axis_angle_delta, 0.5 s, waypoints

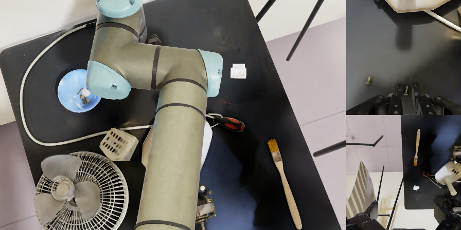R 379 -288 430, 48 -1 -88, -1 100 -1, 88. L 772 40 28, -6 0 -100, -32 95 2, 18. Camera 436 41 968, 21 -6 -98, -26 -97 0

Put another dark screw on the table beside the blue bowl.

left position: -0.8 10.3 4.9; rotation: 0.00 0.17 -0.99 28.8; gripper: 1.7
